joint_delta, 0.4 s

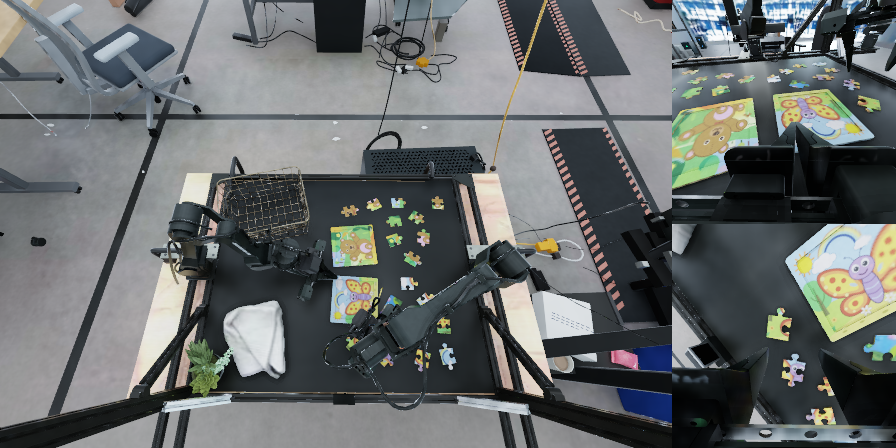R joints 32 118 92 -52 3 70, -223 -79 71, -5 20 -98, 78 -61 -17, 58. L joints 1 112 31 59 13 5, -36 25 50, -23 -90 -36, -97 24 1, 0. Camera -247 14 910, 42 0 -91, 0 -100 0

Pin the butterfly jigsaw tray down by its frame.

R504701763314460562499 L511517513491515519500
